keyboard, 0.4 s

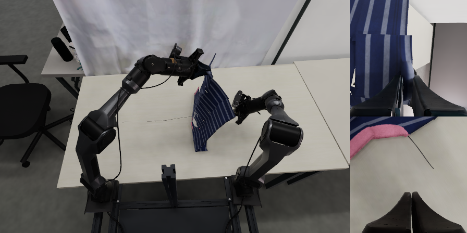R 272 829 512, -46 85 24, 46 0 89, 0. L 99 524 512, 87 40 28, 40 -91 5, 11. Camera 939, -2 86 51, 100 2 0

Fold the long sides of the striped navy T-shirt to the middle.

L> s1 x11
